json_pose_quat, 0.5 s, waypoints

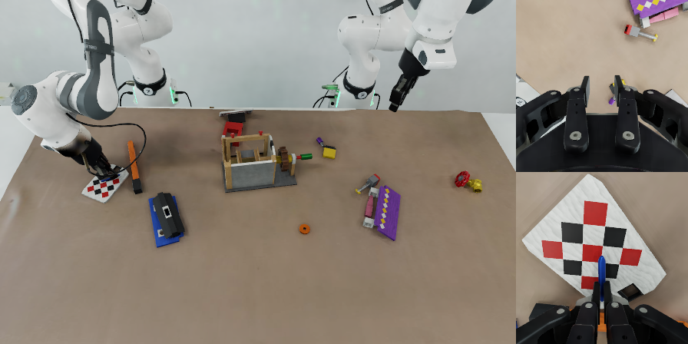R 463 -440 26, -11 22 -97, -88 -47 -1, 6. L 386 370 252, 0 -1 -100, 76 -65 1, 33. Camera 1073 -34 853, -60 3 -80, 2 100 3
{"right": {"position": [0.463, -0.440, 0.026], "rotation": [0.066, -0.851, 0.511, 0.103], "gripper": 0.006}, "left": {"position": [0.386, 0.370, 0.252], "rotation": [0.003, 0.907, 0.421, 0.000], "gripper": 0.033}}

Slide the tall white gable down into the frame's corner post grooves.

{"right": {"position": [0.442, -0.377, 0.070], "rotation": [0.072, -0.848, 0.514, 0.110], "gripper": 0.000}}
